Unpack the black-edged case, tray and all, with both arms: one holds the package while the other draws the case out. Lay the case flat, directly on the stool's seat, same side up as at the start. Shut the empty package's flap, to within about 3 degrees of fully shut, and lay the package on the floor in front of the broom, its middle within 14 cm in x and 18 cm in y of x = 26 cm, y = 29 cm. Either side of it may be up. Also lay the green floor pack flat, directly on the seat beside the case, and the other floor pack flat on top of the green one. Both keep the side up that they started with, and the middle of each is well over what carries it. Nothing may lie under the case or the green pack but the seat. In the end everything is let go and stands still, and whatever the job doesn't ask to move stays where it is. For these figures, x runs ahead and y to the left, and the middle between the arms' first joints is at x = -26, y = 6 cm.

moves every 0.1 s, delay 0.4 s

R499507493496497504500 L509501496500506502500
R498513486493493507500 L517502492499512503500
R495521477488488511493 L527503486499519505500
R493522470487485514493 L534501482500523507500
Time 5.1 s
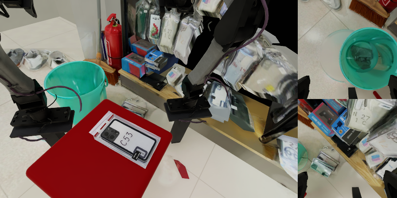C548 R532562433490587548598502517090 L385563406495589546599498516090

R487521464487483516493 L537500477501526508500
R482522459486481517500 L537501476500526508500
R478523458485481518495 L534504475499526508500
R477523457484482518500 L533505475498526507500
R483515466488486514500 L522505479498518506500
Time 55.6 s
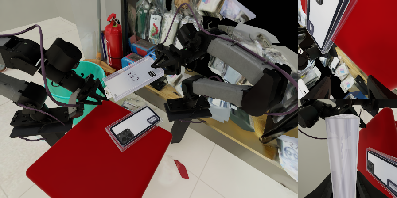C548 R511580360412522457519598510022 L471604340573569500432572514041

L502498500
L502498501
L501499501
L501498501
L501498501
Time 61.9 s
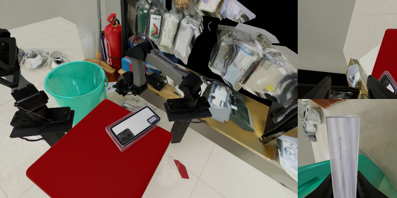C548 R456685441425549544542587474022 L436554310571516431469595490041

R509520511497507489505
R509523511496507486500
R507522512497507486505
R506519513498507487507
R505515514499506488500
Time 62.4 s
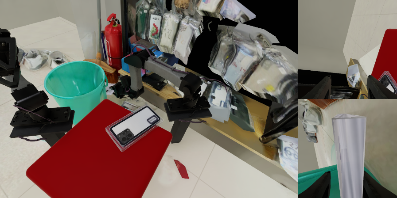C548 R451694444424547545540588475034 L436554310571516431469595490041

R504509514501506491500
R503507514502506492510
R502506515503506492510
R501506516503505492505
R501507516503505492500
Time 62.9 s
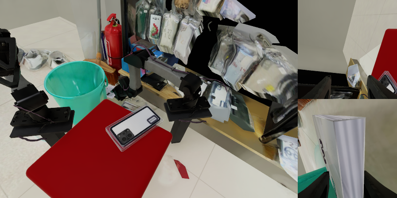C548 R453702443431560540550580467038 L436554310571516431469595490041

R503508515503505491500
R504507514503505492500
R505505513504505493500
R505503512505505495500
R504501513506505496500
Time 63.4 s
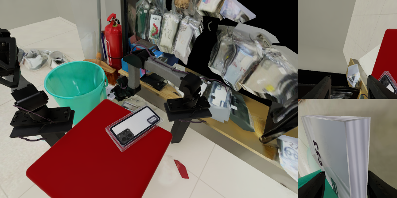C548 R452705444435566538555575463048 L436554310571516431469595490041

R503500514506504496500
R503500514506505496500
R503501512506504497500
R504501509504503497500
R504503505502502498500
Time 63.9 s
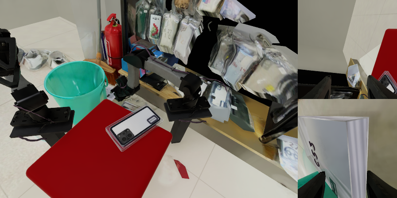C548 R453706444437568537557573462048 L436554310571516431469595490041

R504503502
R502502501
hold
hold
hold
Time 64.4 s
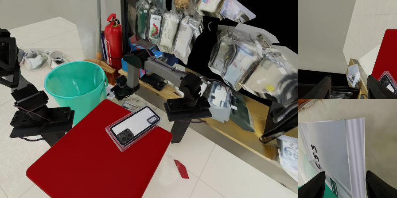C548 R453706447440568542558573464048 L436554310571516431469595490041

R506499496
R512499491
R518497486
R520491484
R519478486
R517467487
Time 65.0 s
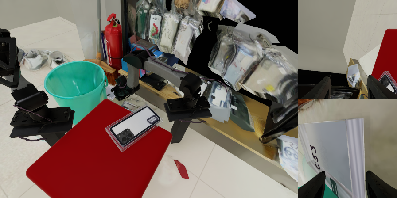C548 R454707446441569542558573463048 L436554310571516431469595490041

R510451481500492502505
R499436476501484506505
R495425474501477510500
R494423473501474513500
R502426476500472514500
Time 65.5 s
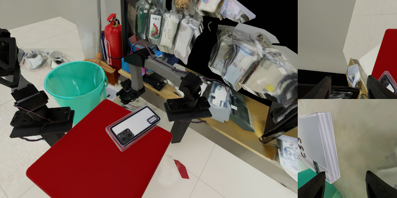C548 R466707437444573540562568461049 L436554310571516431469595490041

R510430477499471514500
R516432477499470514500
R519434474499469514500
R523437468498468514500
R528440463496468513500
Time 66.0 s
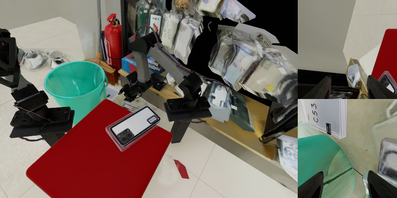C548 R472687426435573522568568473052 L436554310571516431469595490041

R531442456495468513500
R533442451495468514500
R531441442494468514500
R531441436493468514500
R521455446493476511500
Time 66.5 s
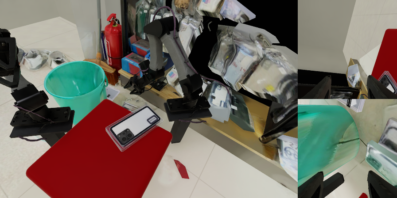C548 R483667420424565499565576493052 L436554310571516431469595490041

R519455442492477511500
R519453436491477510500
R519444429490475511500
R514453444491481510500
R514454441490481509500
